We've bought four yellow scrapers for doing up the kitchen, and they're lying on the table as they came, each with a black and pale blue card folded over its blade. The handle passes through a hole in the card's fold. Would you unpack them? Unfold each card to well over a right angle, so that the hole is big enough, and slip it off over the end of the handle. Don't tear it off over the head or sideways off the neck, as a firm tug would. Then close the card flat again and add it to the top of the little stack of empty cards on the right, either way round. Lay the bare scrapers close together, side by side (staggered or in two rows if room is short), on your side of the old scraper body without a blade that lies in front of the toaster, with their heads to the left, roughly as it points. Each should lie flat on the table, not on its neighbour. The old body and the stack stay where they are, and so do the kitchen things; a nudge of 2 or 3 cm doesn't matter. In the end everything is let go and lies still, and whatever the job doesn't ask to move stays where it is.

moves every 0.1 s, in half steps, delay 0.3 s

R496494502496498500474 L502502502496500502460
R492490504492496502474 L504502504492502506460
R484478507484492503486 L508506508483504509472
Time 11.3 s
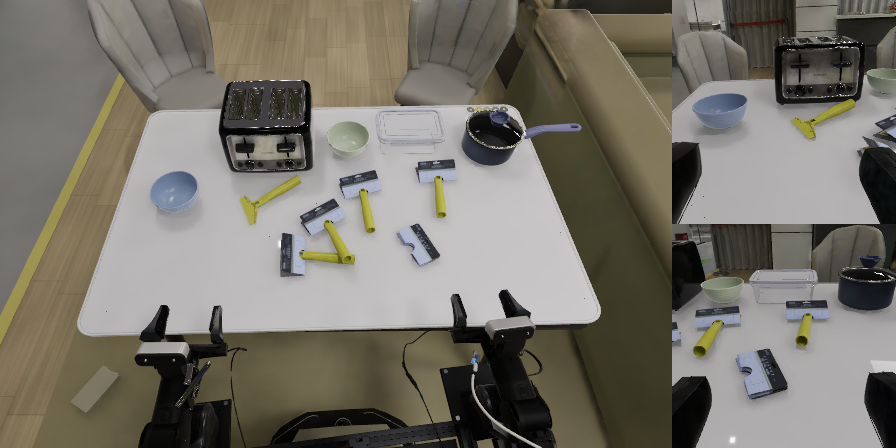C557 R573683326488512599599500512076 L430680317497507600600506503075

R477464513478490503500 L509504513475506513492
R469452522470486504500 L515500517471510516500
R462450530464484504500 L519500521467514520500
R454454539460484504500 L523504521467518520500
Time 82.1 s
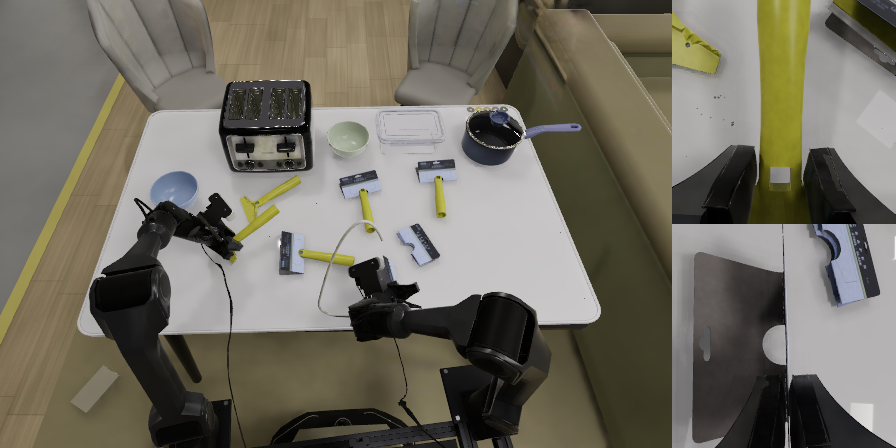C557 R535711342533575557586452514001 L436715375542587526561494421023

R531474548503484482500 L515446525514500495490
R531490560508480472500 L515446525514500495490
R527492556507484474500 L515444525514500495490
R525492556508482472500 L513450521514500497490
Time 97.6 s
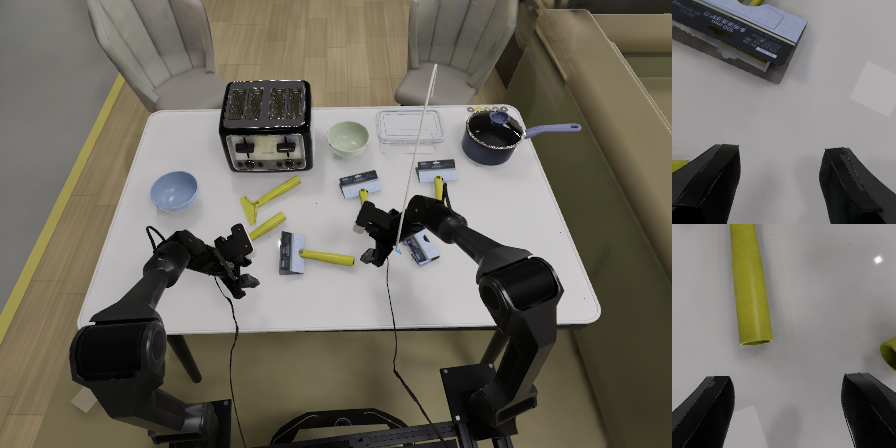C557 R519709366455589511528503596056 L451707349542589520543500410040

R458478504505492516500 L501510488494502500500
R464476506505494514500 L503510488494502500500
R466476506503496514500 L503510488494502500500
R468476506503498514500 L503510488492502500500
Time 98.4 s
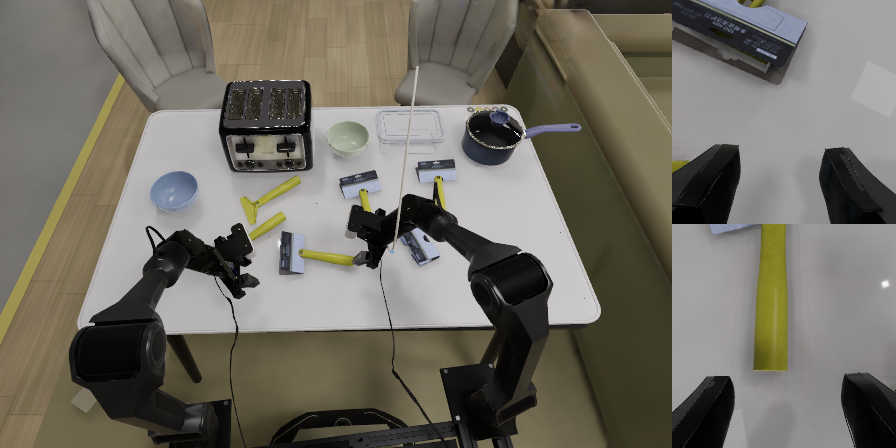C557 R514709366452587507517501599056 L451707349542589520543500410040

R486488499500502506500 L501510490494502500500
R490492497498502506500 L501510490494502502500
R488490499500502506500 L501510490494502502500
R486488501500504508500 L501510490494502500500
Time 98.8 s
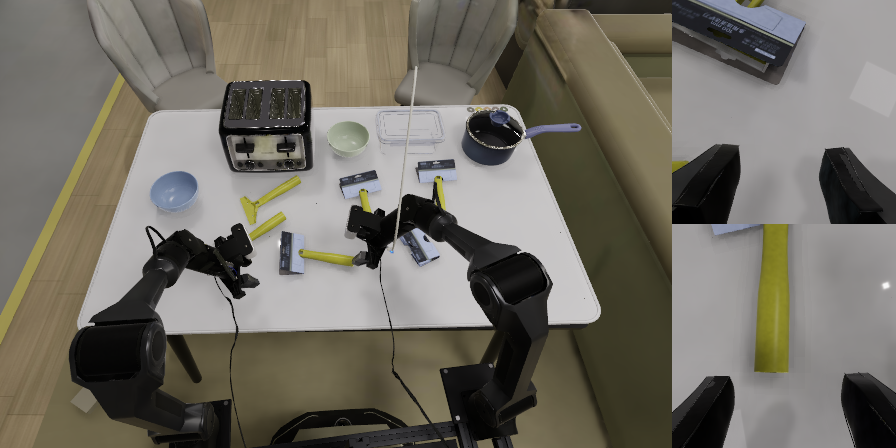C557 R514710365452588507516501599056 L451707349542589520543500410040

R486486503500504508500 L501510490494502500500
R484484503499506510500 L501512490494502502500
R484484503499506510500 L501510490494502502500
R484484505499506510500 L501510490494502500500
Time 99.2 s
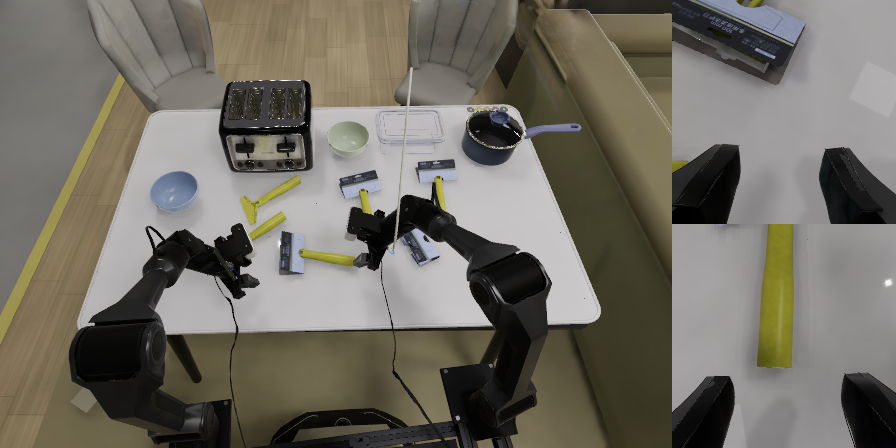C557 R514710365454588506514501599056 L451707349542589520543500410040

R484482505499506510500 L501510490494502500500
R484482505499506510500 L501510490494502502500
R484482505501506510500 L501510490494502500500
R484482505501506510500 L503512490494502500500
R484482505501506510500 L501510490494502500500
R484482505501506510500 L501510490494502502500
R484482505501506510500 L501510490494502502500
R476496503499512512500 L503510490494502500500
R466508500499516514500 L501510490494502500500
R458526502499518514500 L501510490494502500500
R454532505501518514500 L501512490494502502500
R459524508501516512500 L501510490494502502500
R463516510503512512500 L501510490494502500500
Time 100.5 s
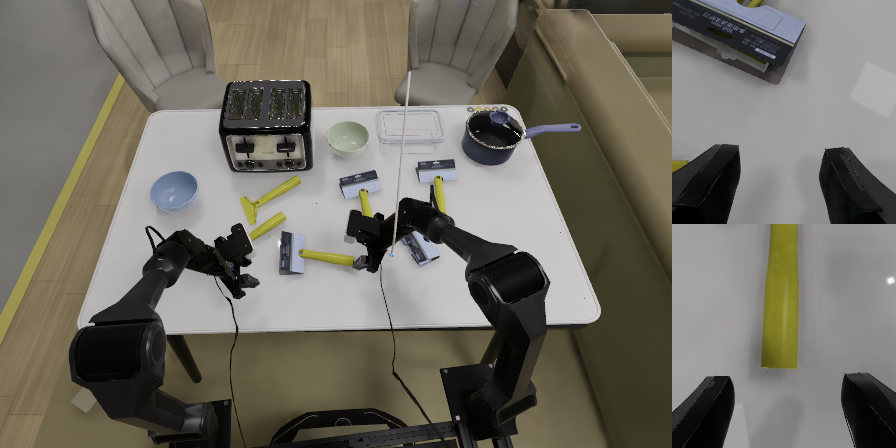C557 R513714364453588506516502599056 L451707349542589520543500410040

R467510514503510510500 L501510490494502500500
R471508514503508510500 L501510490494502502500
R475502515503508510500 L501510490494502502500
R475496515503508510500 L501510490494502500500
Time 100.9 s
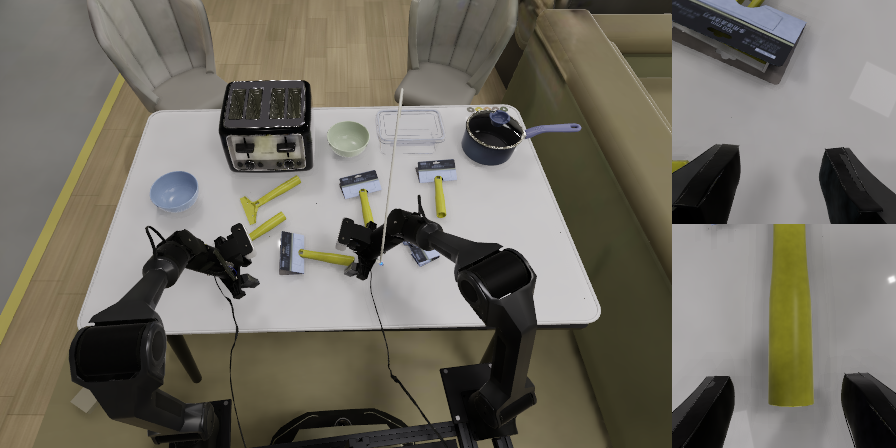C557 R508721363453588507519502598056 L451707349542589520543500410040

R475492515503508510500 L501510490494502500500
R477490515503508510500 L501512490494502502500
R479484517503508510500 L501510490494502502500
R479480515503508510500 L501510490494502500500
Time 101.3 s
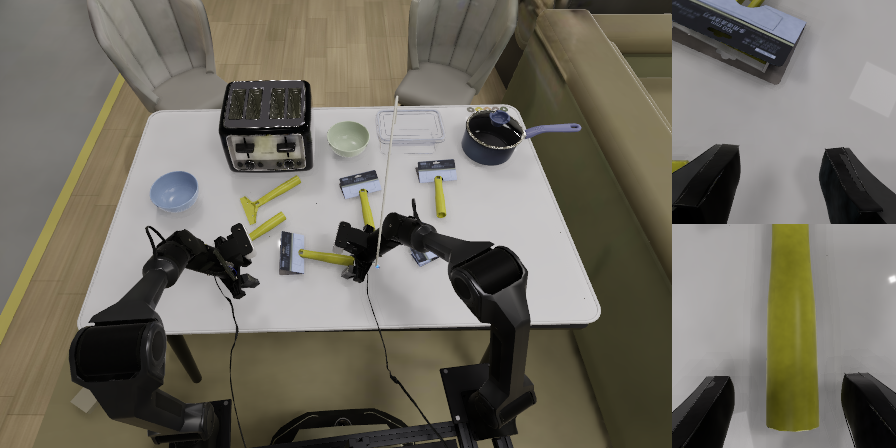C557 R508724363453588507519503598056 L451707349542589520543500410040

R483484511504506508500 L501510490494502500500
R488488507502504506500 L501512490494502502500
R490490505502504506500 L501510490494502502500
R490490505500504506460 L503510490494502500500
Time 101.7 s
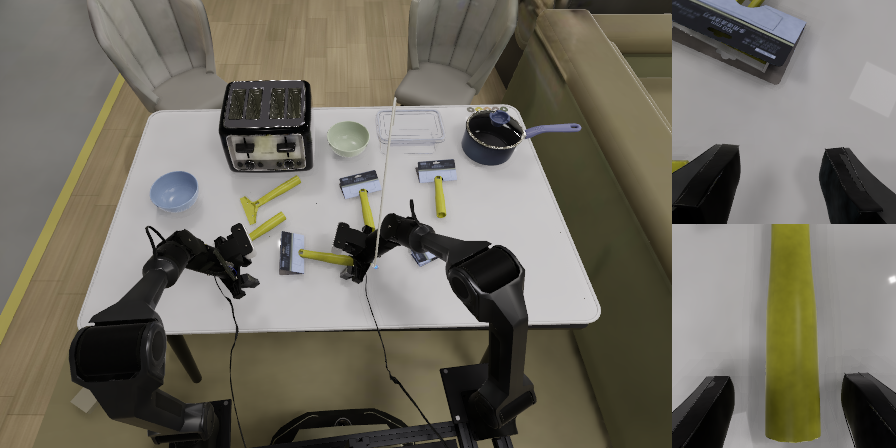C557 R507725363453588507519502598056 L451707349542589520543500410040

R490490507502504506460 L501510490494502500500
R488490505502504506460 L501510490494502502500
R488488505500504506474 L501510490494502502500
R488488505500504506474 L501510490494502500500
R488488505500506506474 L501510490494502500500
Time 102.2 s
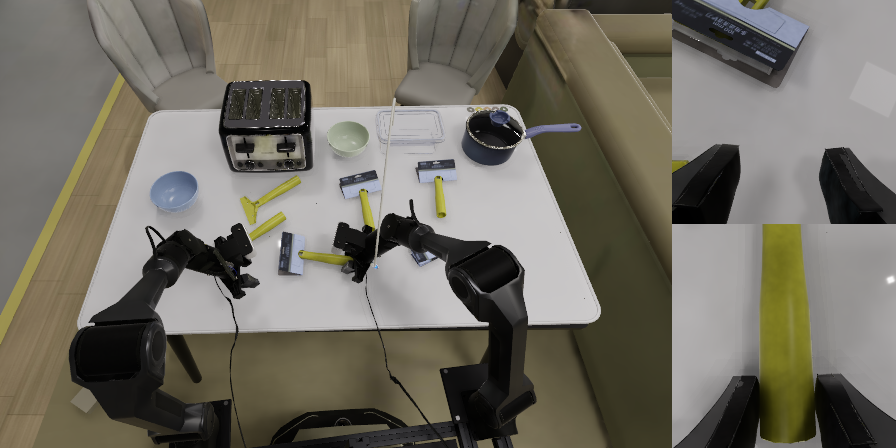C557 R507725364453588508519501598027 L451707349542589520543500410040

R488488505500506506490 L501510490494502502500
R488488505500506508490 L501510490494502502500
R488488505500506508490 L503510490494502500500
R488488505500506508490 L501510490494502500500
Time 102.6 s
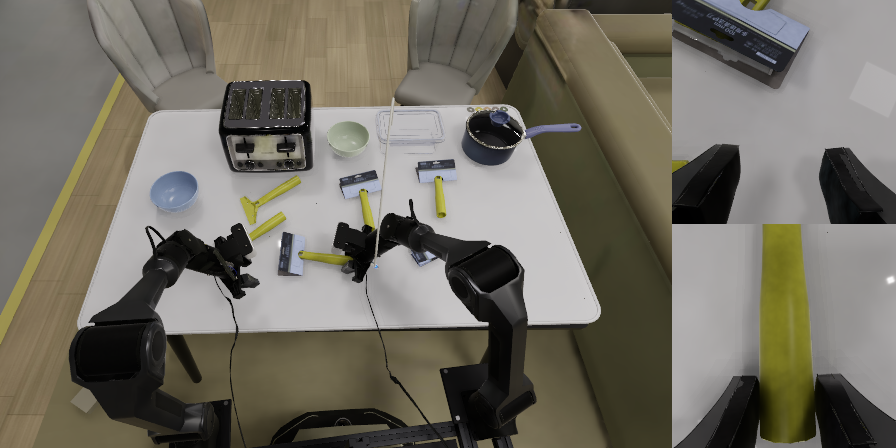C557 R507725364454588507518501598027 L451707349542589520543500410040

R488488503500506508490 L501510490494502502500
R488488505500506508490 L501510490494502502500
R488488505500506508490 L503510490494502500500
R488488505500506508490 L501510490494502500500
R488488505500506508490 L501510490494502502500
R488488505500506508490 L503510490494502502500
R490490505500506506490 L503510490494502500500
R492490504502504504490 L501510490494502500500
R494490504 L501510490494502502500
R496490504 L501512490494502502500
R496490504 L501510490494502500500
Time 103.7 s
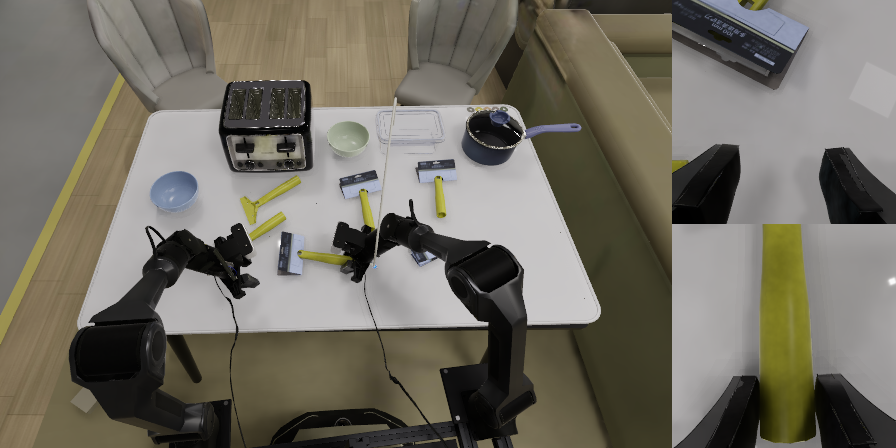C557 R506725364452588507519503598027 L451707349542589520543499410040

R496492504 L501510490494502502500
R496492504 L501510490494502502500
R496490504 L501510490494502500500
R496490502 L501510490494502500500
R494490502 L501510490494502502500
R496492504 L501510490494502502500
R496492504 L503510490494502500500
R494470506502504504490 L501510490494502502500
R491450510504504506490 L501510490494502502500
R493422510504504506490 L501510490494502500500
R495400512506500508490 L501510490494502500500
R500390508507490516490 L503510490494504502500
R504390506506482526490 L503510490494504502500
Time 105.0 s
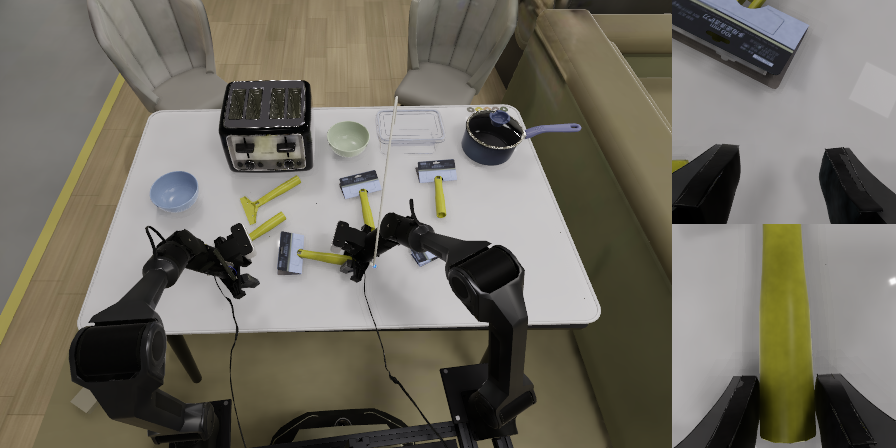C557 R506722364451587507520503598027 L451707349542589520543499410040

R506414502504472526490 L501510490494502500500
R504434498502466526490 L501512490494502500500
R504462494503460518490 L501512490494502502500
R506482492501456510490 L501512490494502502500
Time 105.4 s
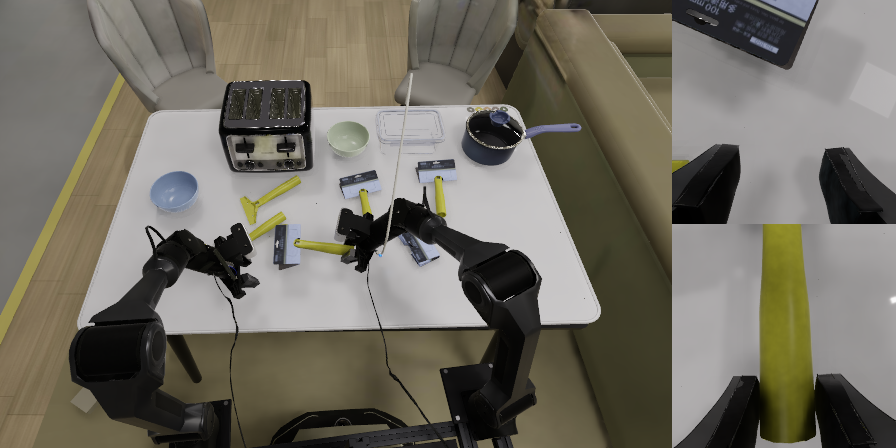C557 R507708364444582503511504599027 L451707349542589520543500410040

R505512490500460498490 L503512490494502500500
R503528488501464490490 L501512490494502500500
R502542492503474484490 L507528488494506502500
R498548494505480484490 L515544489492508502500
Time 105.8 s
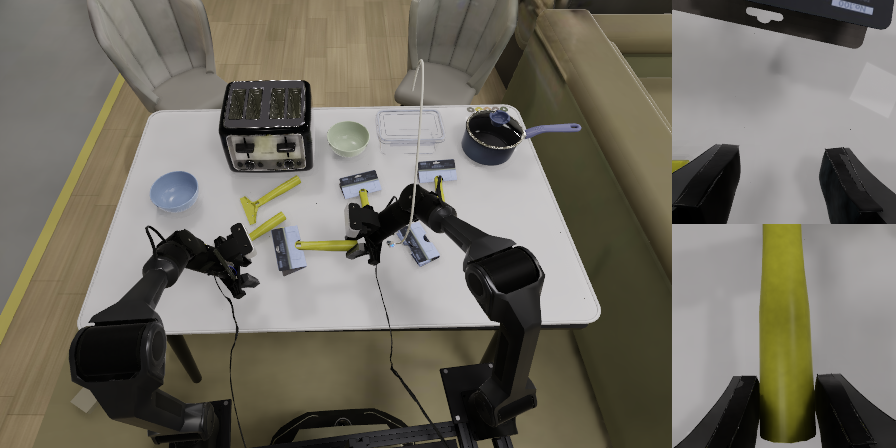C557 R508706364440580491488503599027 L451707349542589520543500410040

R496546494505488488490 L521564487490510501500
R496538496504492494490 L527574484488512499500
R496524496 L523564481490510499500
R498524494 L521556481492510500500
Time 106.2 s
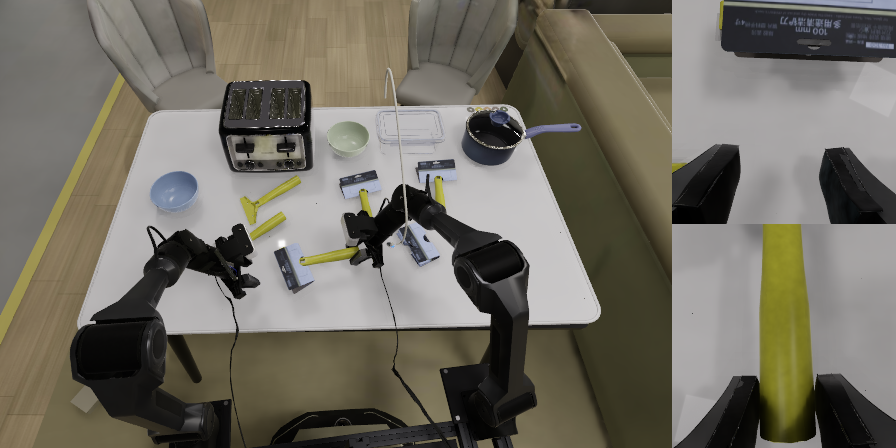C557 R510716363450585485476503597027 L452710349542589518541499409040

R496524492498500502490 L519550481492510502500
R494522492 L517546481490510501500
R492516492 L515542479490508501500
R492510494 L513538479490508499500
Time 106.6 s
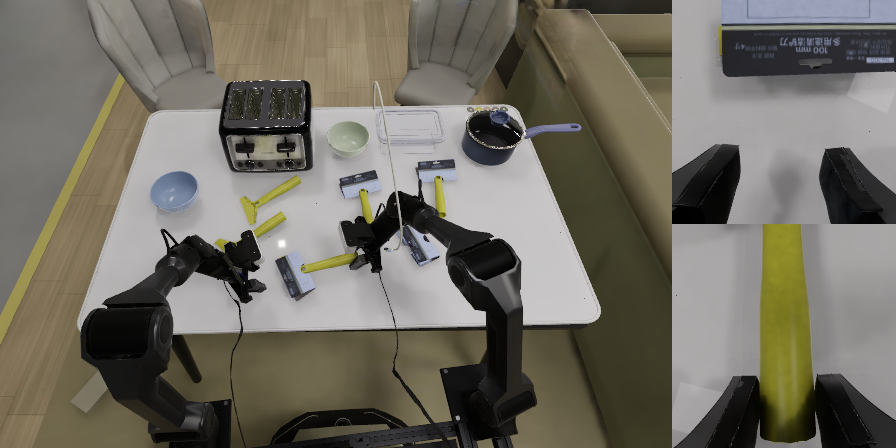C557 R510721363452587486474501597027 L455717349543589517538499407040

R492502494 L511530479492506500500
R492496494 L507526478492506500500
R492494492 L507522478490506501500
R494496494 L505516482492504502500
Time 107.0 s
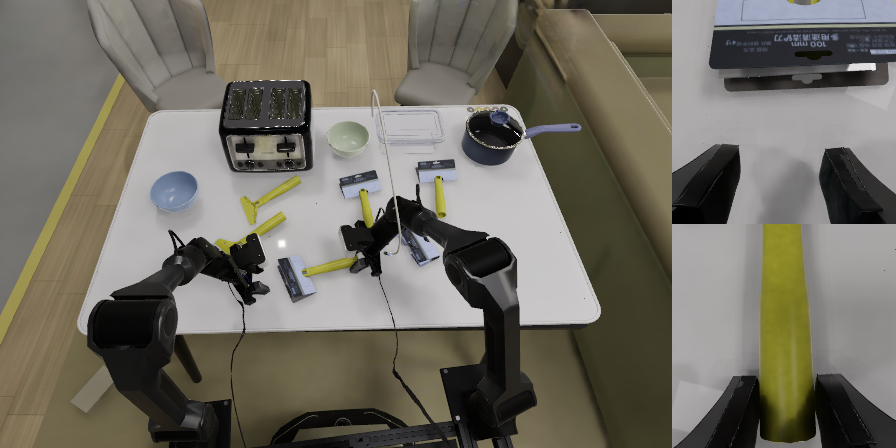C557 R510725363452587486474501597027 L456720350543589516536499407040

R496496494498500502490 L503512486494502502500
R498498496 L499508490
R498498496498500500490 L498506492496500500500
R498498496 L499506490
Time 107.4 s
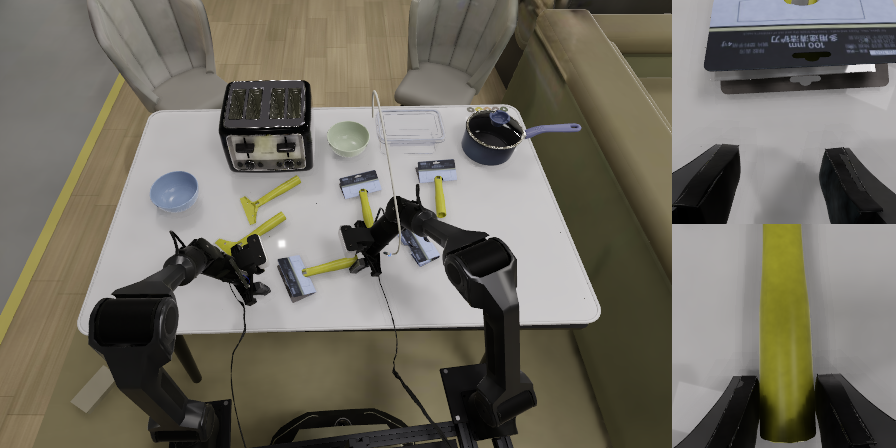C557 R510725363452587486474501597027 L456720350543589516536499407040

R498498496 L501506490
R498496496 L501506490
R498496496 L501508488
R498498496 L501508488
R498498496 L501506488
R498498496 L501508488
R498498496 L501508488
R498496496 L501508488496504502500
R498498496 L501508488496504502500
R498498496 L501508488496504502500
R498498496 L501508488496504502500
R498498496 L501508488494504502500
R500498496 L501508488
L501506490
L502506492
L502506492
L516510493494502500500
L532516496492502500500
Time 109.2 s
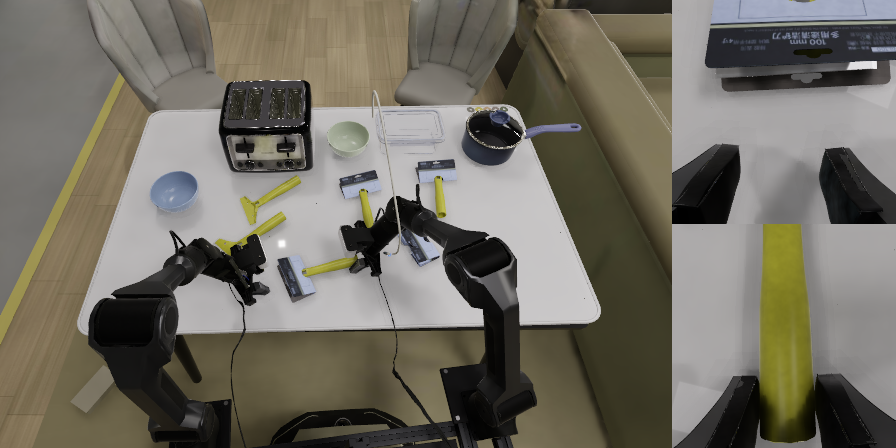C557 R510725363452587486474501597027 L456720350543589516536499407040

L550520503492502500500
L559522511492502500500
L561514514
L559506515498502498500
L557494511498502496500
